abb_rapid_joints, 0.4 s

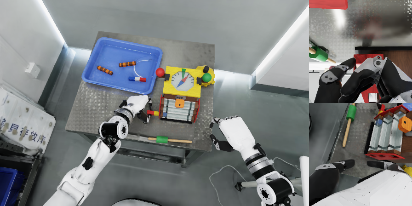R joints -18 -42 1 -117 22 1 41, 446 -196 129, 21 56 -80, 85 30 43, 22, tips -5 115 210, -5 154 203, -15 117 145, -33 120 143, -51 125 142. L joints -38 -1 -24 -102 -78 44 -72, 503 30 41, 8 -79 -60, 100 9 1, 13, tips 86 107 175, 86 152 179, 74 120 126, 90 120 117, 107 125 111. Camera 220 -48 799, 40 9 -91, 21 -98 0
T_ROB_R: MoveAbsJ [-17.5,-42.3,0.7,-117.4,22.2,1.0,40.6], vmax, fine, tool0;
T_ROB_R: g_MoveTo 21.6;
T_ROB_R: Set_thumb [-4.8,115.0,210.5];
T_ROB_R: Set_index [-5.1,154.2,203.3];
T_ROB_R: Set_middle [-15.4,116.8,145.3];
T_ROB_R: Set_ring [-33.1,120.0,143.2];
T_ROB_R: Set_little [-50.7,124.7,142.5];
T_ROB_L: MoveAbsJ [-38.2,-1.3,-24.3,-102.0,-78.0,44.4,-72.3], vmax, fine, tool0;
T_ROB_L: g_MoveTo 13.2;
T_ROB_L: Set_thumb [85.8,107.4,175.0];
T_ROB_L: Set_index [86.3,152.5,179.4];
T_ROB_L: Set_middle [74.2,119.9,126.0];
T_ROB_L: Set_ring [89.7,120.5,117.1];
T_ROB_L: Set_little [107.4,124.6,110.7];

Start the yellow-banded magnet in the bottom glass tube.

T_ROB_R: g_MoveTo 27.4;
T_ROB_R: Set_thumb [-4.8,115.6,210.2];
T_ROB_R: Set_index [-5.1,154.1,203.3];
T_ROB_L: MoveAbsJ [-39.2,-3.5,-25.8,-100.0,-79.4,45.5,-71.7], vmax, fine, tool0;
T_ROB_L: g_MoveTo 0.0;
T_ROB_L: Set_index [86.3,152.4,179.4];
